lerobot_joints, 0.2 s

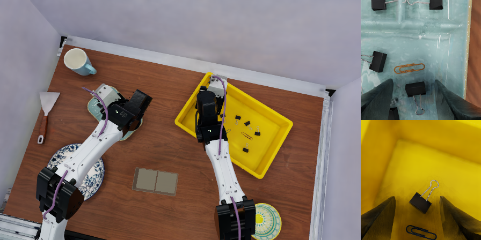R joints 22 151 128 -14 19 14, 637 -100 24, 81 -3 -58, -3 -100 0, 44. L joints -20 140 119 -58 -44 -75, 507 228 28, 35 61 -71, 87 -50 -1, 42. Camera 347 -47 882, 20 5 -98, 21 -98 0
{"right_j1.pos": 22.1, "right_j2.pos": 151.0, "right_j3.pos": 127.9, "right_j4.pos": -13.8, "right_j5.pos": 19.1, "right_j6.pos": 14.0, "right_grip.pos": 51, "left_j1.pos": -19.5, "left_j2.pos": 140.0, "left_j3.pos": 118.7, "left_j4.pos": -58.0, "left_j5.pos": -43.8, "left_j6.pos": -74.7, "left_grip.pos": 48}

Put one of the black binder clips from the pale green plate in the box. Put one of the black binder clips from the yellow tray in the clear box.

{"right_j1.pos": 22.1, "right_j2.pos": 151.2, "right_j3.pos": 128.2, "right_j4.pos": -14.4, "right_j5.pos": 19.1, "right_j6.pos": 14.0, "right_grip.pos": 50, "left_j1.pos": -19.7, "left_j2.pos": 140.2, "left_j3.pos": 118.7, "left_j4.pos": -57.9, "left_j5.pos": -43.5, "left_j6.pos": -74.5, "left_grip.pos": 47}
